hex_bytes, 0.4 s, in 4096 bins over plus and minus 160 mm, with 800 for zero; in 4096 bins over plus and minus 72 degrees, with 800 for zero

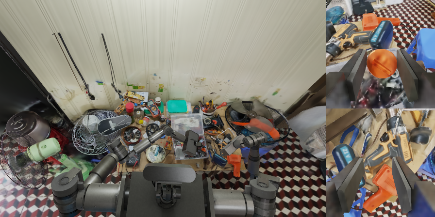R 462 1124 443, 1 96 29, 79 -18 59, 26. L 307 1154 431, 82 54 -19, -24 3 -97, 28. Camera 1330, 2 83 55, 100 -3 0

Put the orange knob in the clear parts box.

800800800800800800AC78018008298028047E8B42
